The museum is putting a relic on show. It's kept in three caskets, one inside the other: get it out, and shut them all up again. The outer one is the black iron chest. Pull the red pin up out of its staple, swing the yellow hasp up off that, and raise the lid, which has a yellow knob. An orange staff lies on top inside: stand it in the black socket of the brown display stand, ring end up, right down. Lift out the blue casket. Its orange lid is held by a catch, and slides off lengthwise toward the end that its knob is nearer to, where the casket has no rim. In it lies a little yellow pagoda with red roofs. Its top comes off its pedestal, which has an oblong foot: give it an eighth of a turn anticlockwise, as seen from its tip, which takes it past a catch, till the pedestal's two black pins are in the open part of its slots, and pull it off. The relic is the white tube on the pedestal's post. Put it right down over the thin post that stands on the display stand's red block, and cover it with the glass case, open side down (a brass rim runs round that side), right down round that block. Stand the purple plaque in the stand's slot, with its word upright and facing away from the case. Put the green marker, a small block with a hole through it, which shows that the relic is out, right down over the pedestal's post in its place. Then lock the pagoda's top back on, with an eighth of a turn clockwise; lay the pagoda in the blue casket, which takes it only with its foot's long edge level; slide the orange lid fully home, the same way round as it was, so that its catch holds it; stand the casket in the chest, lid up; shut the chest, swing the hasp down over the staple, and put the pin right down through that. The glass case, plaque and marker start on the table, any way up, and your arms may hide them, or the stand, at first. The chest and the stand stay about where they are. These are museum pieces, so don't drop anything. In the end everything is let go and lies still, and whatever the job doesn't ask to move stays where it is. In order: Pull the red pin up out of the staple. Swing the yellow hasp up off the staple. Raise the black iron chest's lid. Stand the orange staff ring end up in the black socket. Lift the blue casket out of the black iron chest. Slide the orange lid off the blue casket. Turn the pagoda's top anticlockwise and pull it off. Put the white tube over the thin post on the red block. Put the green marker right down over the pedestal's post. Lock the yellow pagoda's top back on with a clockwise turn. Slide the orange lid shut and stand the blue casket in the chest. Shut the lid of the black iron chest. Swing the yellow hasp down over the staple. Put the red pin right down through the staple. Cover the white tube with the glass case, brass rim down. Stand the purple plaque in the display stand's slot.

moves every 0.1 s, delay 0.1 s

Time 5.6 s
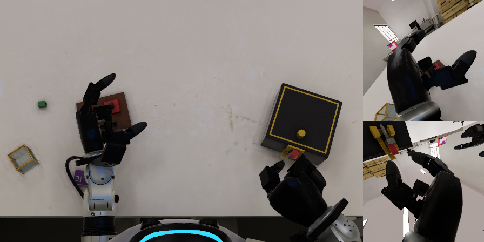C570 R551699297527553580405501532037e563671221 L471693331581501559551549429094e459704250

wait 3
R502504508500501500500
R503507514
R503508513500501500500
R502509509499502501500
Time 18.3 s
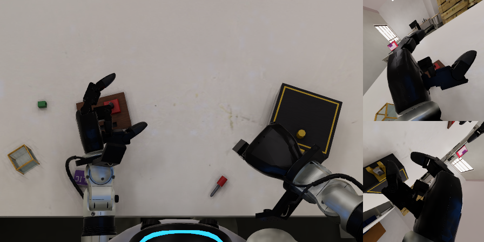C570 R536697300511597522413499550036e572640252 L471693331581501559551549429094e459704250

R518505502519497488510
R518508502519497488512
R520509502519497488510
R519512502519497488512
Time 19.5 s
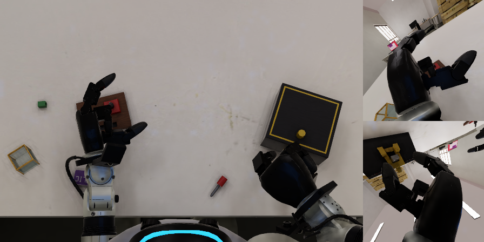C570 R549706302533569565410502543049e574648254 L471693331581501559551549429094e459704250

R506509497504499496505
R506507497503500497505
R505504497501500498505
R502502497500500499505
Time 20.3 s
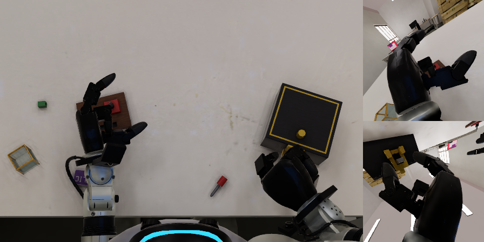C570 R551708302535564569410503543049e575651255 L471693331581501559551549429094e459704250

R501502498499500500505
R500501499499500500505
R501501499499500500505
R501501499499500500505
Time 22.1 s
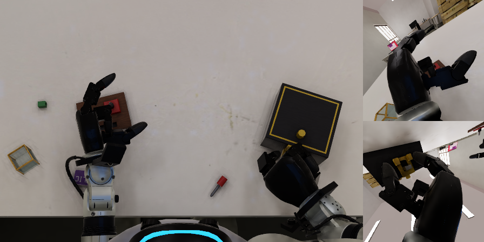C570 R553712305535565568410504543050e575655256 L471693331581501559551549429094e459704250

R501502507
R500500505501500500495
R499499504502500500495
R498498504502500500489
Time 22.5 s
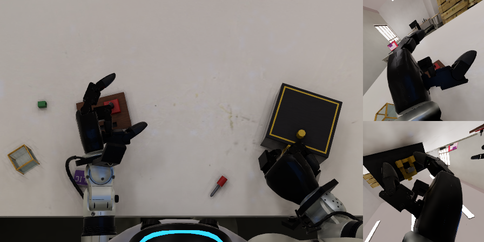C570 R554714306535565567410504543048e575656257 L471693331581501559551549429094e459704250

R499498503502500500489
R499498502501500500489
R500499502501500500489
R500499501500500500489
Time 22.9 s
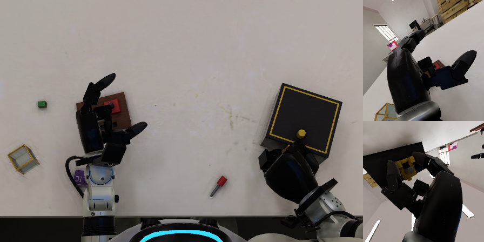C570 R553714306535564568410503543037e575656257 L471693331581501559551549429094e459704250

R500499501500500500489
R500499501500500500495
R500499501500500500495
R500499501501500500495
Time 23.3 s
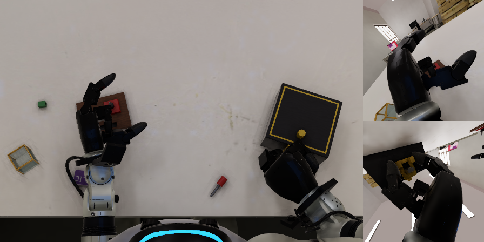C570 R553714306535565568410504543037e575656257 L471693331581501559551549429094e459704250

R500499501501500500505
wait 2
R500499499494500503500
R499498497487500506500
R497498495482500509500
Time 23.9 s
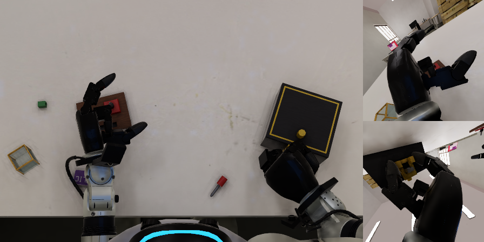C570 R553713306534567566410504542037e575655257 L471693331581501559551549429094e459704250

R496499494480501509500
R496500493480501510500
R496499493479501510500
R497499493479500510500
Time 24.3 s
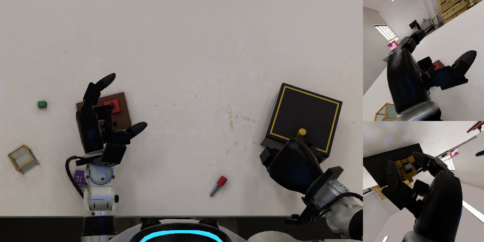C570 R553712305528582550409505542037e574649256 L471693331581501559551549429094e459704250

R497499493479500510500
R498498494480500510500
R498497494480500510500
R498498496486500507500
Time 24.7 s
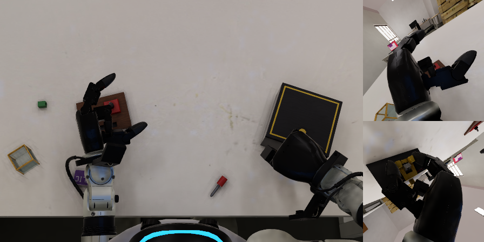C570 R552711304519594529409506541037e574646256 L471693331581501559551549429094e459704250

R499499497493501504500
R499500498497501502500
hold
hold
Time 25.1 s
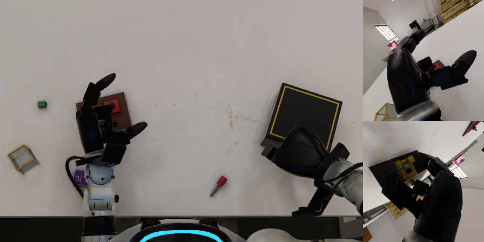C570 R552710303515596521409506541037e574646256 L471693331581501559551549429094e459704250

hold
hold
R499501499499500501514
R500501499500500500505
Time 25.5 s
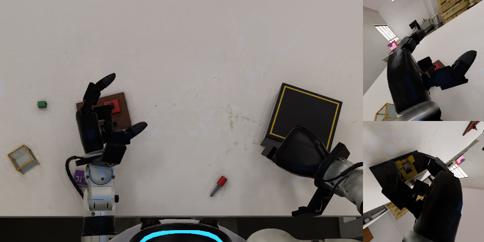C570 R552710303515597520409505541037e574646256 L471693331581501559551549429094e459704250

hold
hold
hold
R500500500504500498519
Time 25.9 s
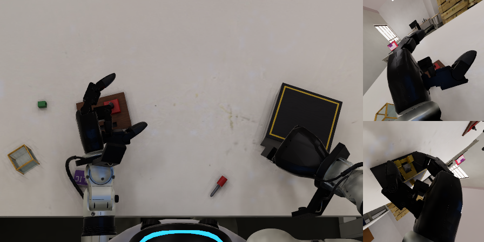C570 R552710303514597520409505541038e574646256 L471693331581501559551549429094e459704250

R500500500508500496519
R499500499514499494514
R499500499518499492510
R498499500521499491508
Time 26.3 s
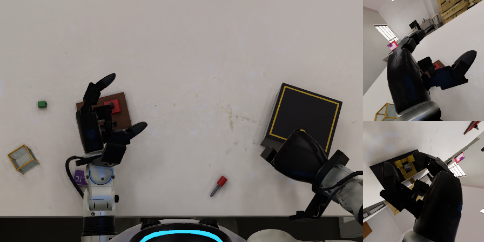C570 R552711302519594529410505543047e574646255 L471693331581501559551549429094e459704250

R498498501522499490507
R498497501522498490506
R497497501522498491505
R497497500522498491505
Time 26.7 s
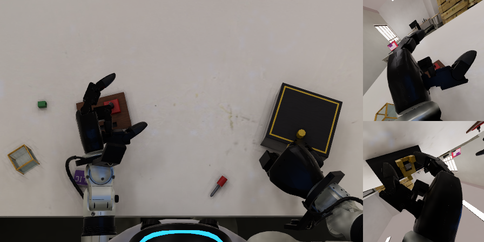C570 R553711302529581551410505544049e574648254 L471693331581501559551549429094e459704250

R497497500523499491505
R497496500515499494505
R499496500508499496505
R500498498502499498505
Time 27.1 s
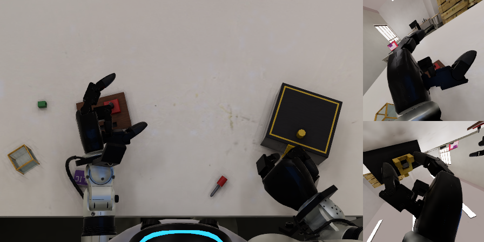C570 R552711303535565567410503544049e575653255 L471693331581501559551549429094e459704250

R499500498500499500505
R498501497499499500505
R498501497499499500505
R498501497499499500505
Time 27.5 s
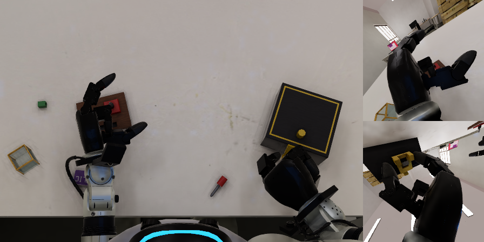C570 R552710303536564568410503544049e575653255 L471693331581501559551549429094e459704250

R498500498500499500505
R499500499500500500505
R499500499500500500505
R500500500500500500505
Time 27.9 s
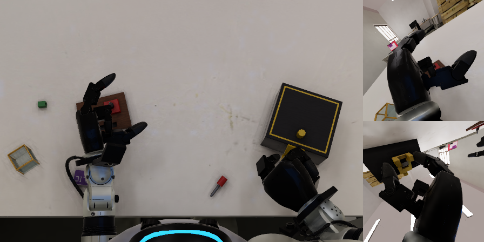C570 R552710302536564568410504544049e575653255 L471693331581501559551549429094e459704250

R500500500500500500505
R500500500500500500505
R500500500500500500505
R500501502500500501496
R500503504
R500503504500501501489
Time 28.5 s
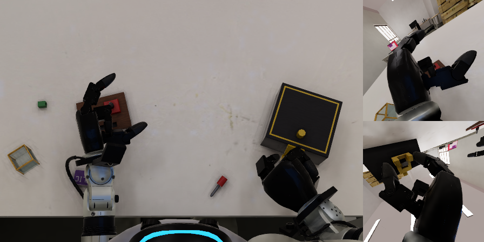C570 R552710302535564568410503543050e575653255 L471693331581501559551549429094e459704250

R501501504500501500489
R501499503500501500489
R501499503500500500489
R501499502501500500489
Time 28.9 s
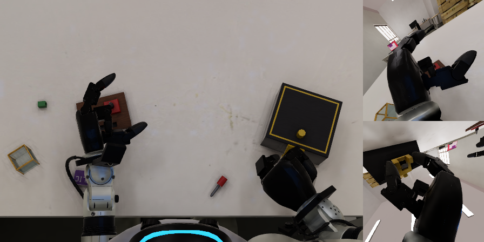C570 R551711303535565568410503543039e575654256 L471693331581501559551549429094e459704250

R500499502501500500493
R500499502501500500494
R500499502501500500495
R500499502501500500495
R500499502501500500505
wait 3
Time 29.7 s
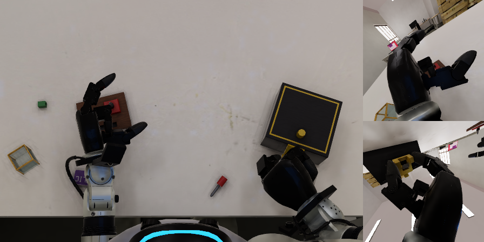C570 R552711303535565568410503544037e575653256 L471693331581501559551549429094e459704250

R500497500493500503500
R499495498486500506500
R497495496480500509500
R496497494478500511500
R497497494477500511500
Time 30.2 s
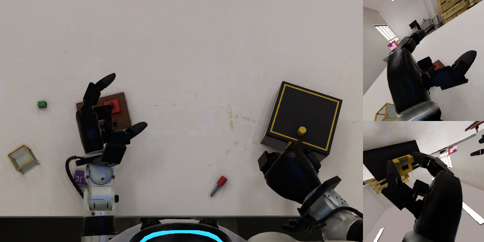C570 R552709303531576558410505542037e574648254 L471693331581501559551549429094e459704250

R497496494477501511500
R498496495477501511500
R498495495477501511500
R499492496483500509500
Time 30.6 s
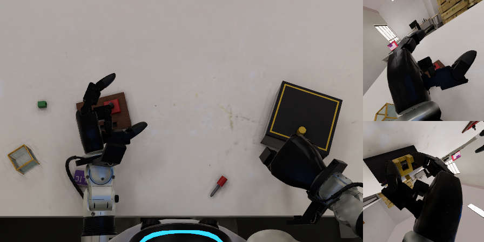C570 R551707302522591536409505542037e573643253 L471693331581501559551549429094e459704250

R500488497488501506500
R501483498497501502500
R502480499503501499500
R502477502504501498500
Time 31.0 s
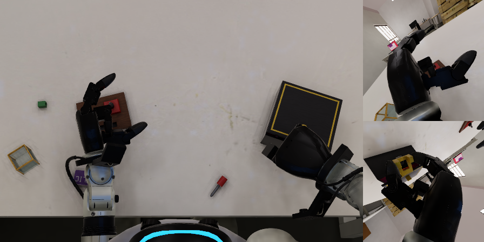C570 R551702302517595527409505541037e573641252 L471693331581501559551549429094e459704250

R503477503
R503476505
R503475507
R505474510
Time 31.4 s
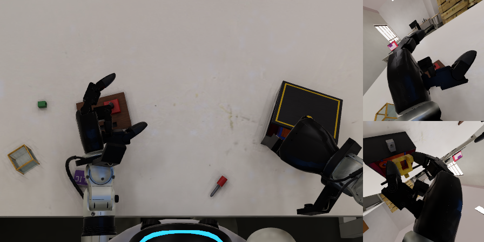C570 R552694304520593530409506542037e572639249 L471693331581501559551549429094e459704250

R506472513
R508472517
R509473520
R510472523506501499500
